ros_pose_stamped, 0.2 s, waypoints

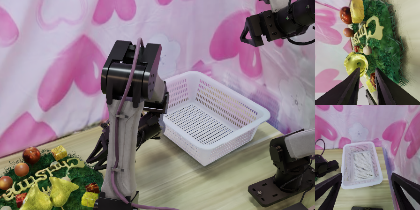R 176 -222 374, 79 3 -62, 4 -100 1, 90. L 243 196 73, 14 84 -52, -10 -51 -85, 27. Camera -502 380 752, 75 -36 -56, -44 -90 0
right_pose: {position: {x: 0.1759, y: -0.2220, z: 0.3736}, orientation: {x: -0.899, y: -0.022, z: -0.437, w: 0.007}}
right_gripper: {position: 0.0896}
left_pose: {position: {x: 0.2430, y: 0.1959, z: 0.0727}, orientation: {x: -0.868, y: 0.077, z: -0.036, w: 0.488}}
left_gripper: {position: 0.0268}

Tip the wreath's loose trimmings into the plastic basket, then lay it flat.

right_pose: {position: {x: 0.1607, y: -0.2201, z: 0.3862}, orientation: {x: -0.896, y: -0.002, z: -0.445, w: 0.001}}
left_pose: {position: {x: 0.2442, y: 0.1899, z: 0.0446}, orientation: {x: -0.839, y: 0.073, z: -0.035, w: 0.539}}
left_gripper: {position: 0.0263}
